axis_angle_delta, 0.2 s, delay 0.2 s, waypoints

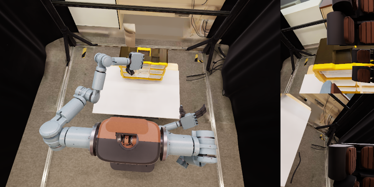R 280 -418 234, 78 1 -63, -1 100 0, 145, tips -79 -43 124, -125 -204 91, -101 -217 86, -14 -82 62, 5 -92 52. L 544 47 404, 51 64 -57, 63 -73 -26, 31, tips -72 79 103, -74 119 110, -51 130 109, -12 82 60, 8 92 53. Camera -25 -41 1327, 34 1 -94, 7 -100 2

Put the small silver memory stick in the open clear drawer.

done
